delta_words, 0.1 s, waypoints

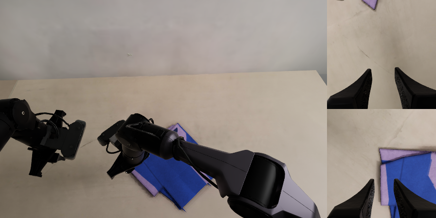R -93 617 261, -13 99 8, 70 3 71, 31. L -274 532 263, 5 98 18, -16 19 -97, 38. Camera 704, 0 80 60, 100 0 0

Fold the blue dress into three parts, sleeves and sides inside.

R down 19 near 1 tipaway 0 close 1 L right 0 tipaway 0 close 1
